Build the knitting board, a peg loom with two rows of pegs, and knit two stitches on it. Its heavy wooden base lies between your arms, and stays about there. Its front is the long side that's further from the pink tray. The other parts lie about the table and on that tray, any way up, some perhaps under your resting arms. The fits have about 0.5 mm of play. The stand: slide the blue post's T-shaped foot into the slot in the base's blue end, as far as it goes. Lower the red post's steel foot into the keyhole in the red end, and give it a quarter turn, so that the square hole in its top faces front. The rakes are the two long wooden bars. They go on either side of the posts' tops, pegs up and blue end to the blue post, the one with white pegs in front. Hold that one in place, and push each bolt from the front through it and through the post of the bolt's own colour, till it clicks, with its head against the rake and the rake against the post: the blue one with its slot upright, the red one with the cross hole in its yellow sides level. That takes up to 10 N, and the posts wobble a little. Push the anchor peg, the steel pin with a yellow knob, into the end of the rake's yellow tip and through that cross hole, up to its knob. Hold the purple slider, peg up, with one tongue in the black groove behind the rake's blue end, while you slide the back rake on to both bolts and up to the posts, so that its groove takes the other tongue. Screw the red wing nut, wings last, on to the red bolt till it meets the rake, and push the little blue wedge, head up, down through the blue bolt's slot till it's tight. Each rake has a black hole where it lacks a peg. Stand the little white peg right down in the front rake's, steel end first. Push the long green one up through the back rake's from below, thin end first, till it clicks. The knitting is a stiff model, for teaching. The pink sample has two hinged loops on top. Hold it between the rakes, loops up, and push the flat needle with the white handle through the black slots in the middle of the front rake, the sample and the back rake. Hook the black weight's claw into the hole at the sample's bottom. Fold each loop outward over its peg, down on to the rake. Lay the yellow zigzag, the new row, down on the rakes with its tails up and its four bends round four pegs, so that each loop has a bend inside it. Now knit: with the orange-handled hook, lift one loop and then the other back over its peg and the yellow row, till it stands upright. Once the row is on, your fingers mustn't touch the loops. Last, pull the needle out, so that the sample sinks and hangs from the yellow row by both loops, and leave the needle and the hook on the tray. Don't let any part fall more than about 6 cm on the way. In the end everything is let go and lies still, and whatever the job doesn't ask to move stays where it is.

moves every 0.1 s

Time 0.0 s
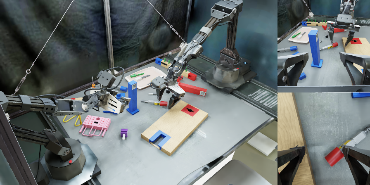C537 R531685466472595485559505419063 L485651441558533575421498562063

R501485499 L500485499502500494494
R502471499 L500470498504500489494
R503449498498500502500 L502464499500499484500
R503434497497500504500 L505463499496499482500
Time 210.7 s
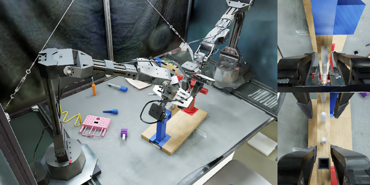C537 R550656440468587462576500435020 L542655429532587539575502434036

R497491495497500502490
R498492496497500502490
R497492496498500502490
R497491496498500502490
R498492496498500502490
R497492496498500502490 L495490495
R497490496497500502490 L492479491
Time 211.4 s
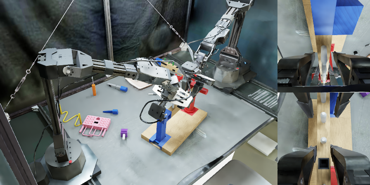C537 R550656440468587462576500434020 L541654429531587539576502435036

R497490496497500502490 L488461487500500499513
R497492496498501502490 L488448485500500497513
R497492496498501502490 L488436492501498493507
R498491496497500502490 L488431498501496489500
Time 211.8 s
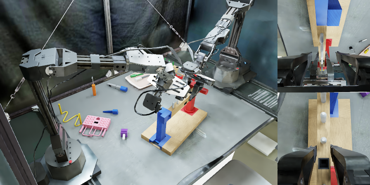C537 R550656440467587462575500434020 L536637425533586539577499436048

R497492496497500502490 L485431508500492487500
R497492496497500502490 L481433515499488486500
R497491496498500502490 L479441525498483486500
R497491496498500502490 L479449530497481487500
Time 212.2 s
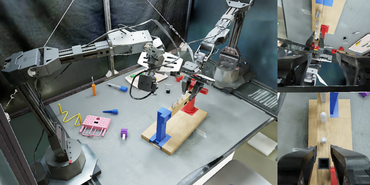C537 R550656440467587462575499434020 L530617430540581544584486448048

R497491497498500502490 L479460533496480489500
R497492496497500502490 L480466534495479490500
R498491496497500502490 L481474536495479491500
R498492496498500502490 L483479537495479492500
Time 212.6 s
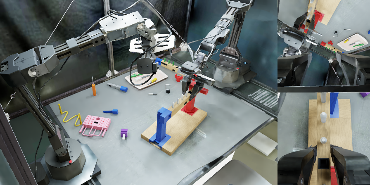C537 R550656440468587462575499434020 L522606441537579549592474472048

R497491496498501502490 L484487538494479493500
R497491496497500502490 L485492538493479494500
R497492496497500502490 L484497540493479494500
R498492496498500502490 L484501540493479495500
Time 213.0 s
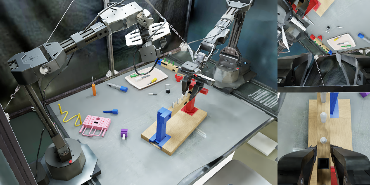C537 R550656440467587462575500434020 L516605454529581551594466499048

R497491497498500502490 L485505540493479496500
R497491496497500502490 L485507540493479497500
R498492496498500502490 L490505528495486497500
R498492497 L489508527495487498500
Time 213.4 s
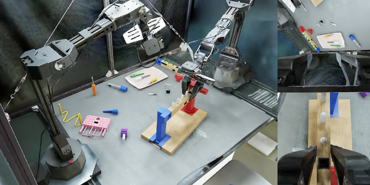C537 R550656440467587462576500434020 L511608466521584550591465522048

R498492496498500502490 L488511530495485498500
R498492496497500502490 L489510528495486498500
R498492496497500502490 L487513529495486498500
R498492496 L487516530495486498500
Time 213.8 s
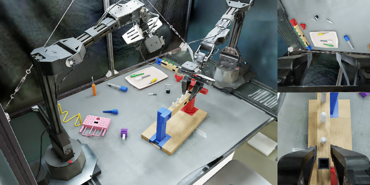C537 R550656440467586462576500435020 L507614475513587547586466539048

R497491496498501502490 L487516528495486498500
R498492497 L486518528495486499500
R497492497497500502490 L486521527494486499500
R497492497497500502490 L485523529494486500500
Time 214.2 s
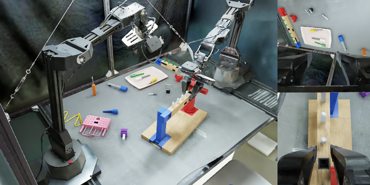C537 R550656440467586462576500434020 L502622484506591542578470555048

R497491496497500502490 L485524528495487500500
R498492496 L484526526495487500500
R498492497 L484527525495488500500
R498492497 L489518518496491499500
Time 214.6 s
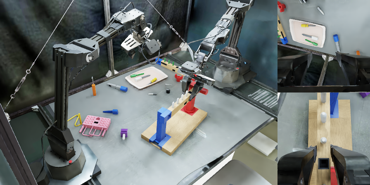C537 R550656440467586462576500434020 L497633493498594535569476568048

R497492497 L489518516496492500500
R498492497 L489522517496491500500
R497492497 L486528519495490501500
R497492497 L489519515497493500500
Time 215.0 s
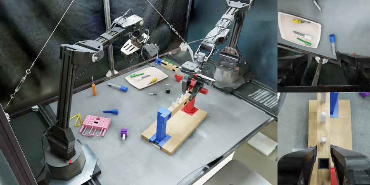C537 R550656440467586462576500435020 L493643498493596528563482576048

R498492497 L489520513497493500500
R497492497 L489524513496493500500
R498492497 L488530515496492501500
R497492497 L490520512497494500500
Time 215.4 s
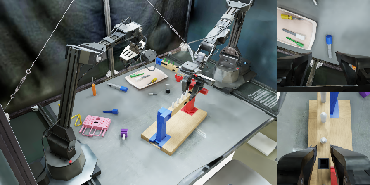C537 R550656440467586462576500435020 L489654501489597522557488581048

R498492497 L491521510497495500500
R498492497 L490524510497495501500
R497491497498500502490 L489531510497494501500
R498492497 L492520508498496500500
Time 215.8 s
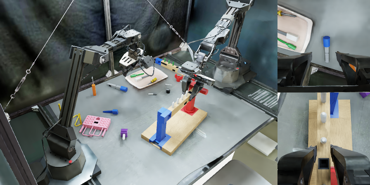C537 R550656440467586462576500435020 L487665503486598516553494585048

R498492497 L492520506498497501500
R497492496498501502490 L493522504498497501500
R497492496498501502490 L493523504498497501500
R498491496497500502490 L493519504498498500500
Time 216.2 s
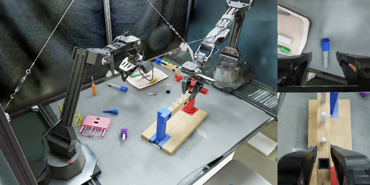C537 R550656440467587462576500434020 L485673504484598512551497586048

R497492497497500501490 L493515503
R498492497 L493511502499499500500
R496491497497501502490 L494509501
R497491497498501502490 L495508501
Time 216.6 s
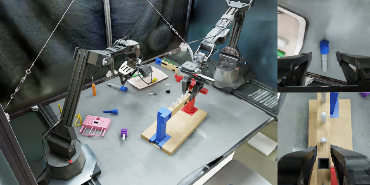C537 R550656440468587462576499435020 L484679504484598511551499586048

R497492496498500502490 L496506502
R498492496498500502490 L496506501500499500500
R498492496497500502490 L495505501
R498492496498500502490 L496503502
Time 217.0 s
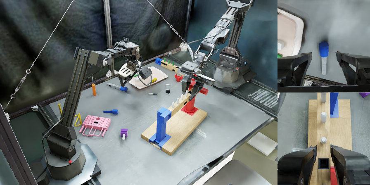C537 R550656440467587462576500435020 L484682504484598510551499586048

R498492496497500502490 L496501502
R498492496 L496498502
R498492496 L497497501
R498492497 L497497502
R498492497 L497497502
R497491496498501502490 L498497502
R498492497 L497496502
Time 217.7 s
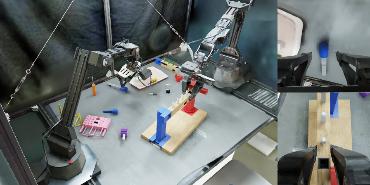C537 R550656440467586462576500435020 L483683504484598510550499586048

R498492497 L497496502
R498492496497500502490 L497496502
R498492496497500501490 L497495502
R498492497 L497496502
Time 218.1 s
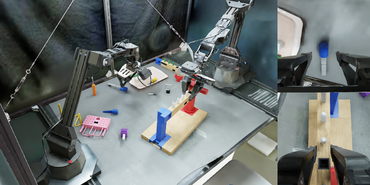C537 R550656440467586462576500435020 L483683504484598510550499586048

R497492497 L499496501
R497492497498501502490 L498496501
R497492497 L499496501
R497492497 L499496501
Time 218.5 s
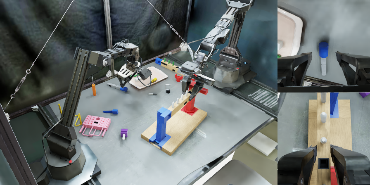C537 R550656440467586462576500435020 L483683504484598510550499587048

R498491496497501502490 L498496501
R498492496497500502490 L499496501
R498491496497500502490 L497503502
R498492497 L496509503
R498492497 L496510502
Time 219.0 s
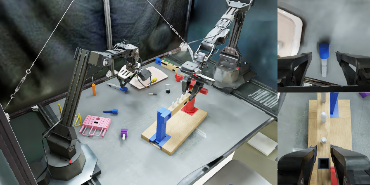C537 R550656440467586462576500434020 L483685505484598510550499586048

R498492497 L495510502
R498492497 L496509502
R498492497 L496509502
R498492497 L497506502
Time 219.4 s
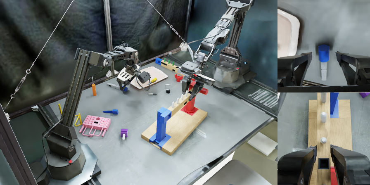C537 R550656440467586462576500434020 L482688505484598510550499586048

R498492497 L497506501
R498492497 L497506501
R498492497 L496507501
R498492497 L496507502
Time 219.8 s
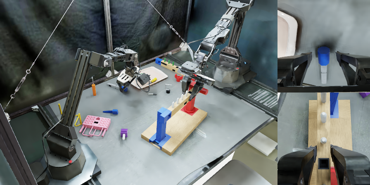C537 R550656440467586462576500434020 L482691505484598510550499586048

R498492497 L496504502
R498493497 L497501502
R498493497 L498499501
R498494497 L498499501
R498493497 L499498501
R498494497 L499498501
R498494497 L499498501
R498493497 L499498501
R498493497 L499498501
R498494497 L499498501
R498494497 L499498501
R498494497 L499498501
R498494497 L499498501
R498493497 L499498501
R498494497 L500498500
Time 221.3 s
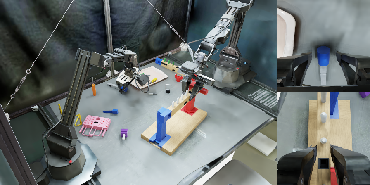C537 R550656440467586462576500434020 L481692506484598510550499587048

R498494497 L500498500500500500460
R498493497 L501499500499500500460
R498494497 L501498500500500500466
R498493497 L501498501500501499478
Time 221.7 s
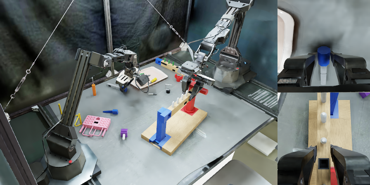C537 R550656440467586462576500434020 L480692505483598509549500587024

R498494497 L502498502501501499478
R498494497 L501498502501500500478
R498494497 L502498501
R498494497 L502498501
R498494497 L502498501
R498494497 L502498501
R498494497 L502498501
R498494497 L502498501
R498494497 L502498501
R498494497 L502498501
R498494497 L502498501
R498494497 L502498501
R498494497 L502498501
R499495498 L502498501
R498494497 L502498501
R498494498 L502499500
R498493497 L502499500
R498494498 L503498501
R498494497 L502498501
R498494498 L501499501
R498494497 L502499500
R498494498 L502498501
R498494497 L502498501
R498494498 L502499500
R498494497 L502498501
R498494498 L502498501
R498494498 L502499500
R498494497 L502486500
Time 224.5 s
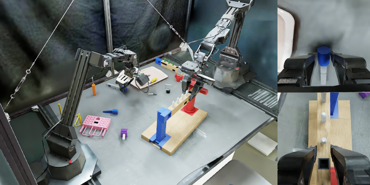C537 R550655440467586461576500434020 L480692505483598509549500587024

R498494498 L502474501
R498494497 L503454501
R498494497 L506438502
R498494497 L510429499505499499490
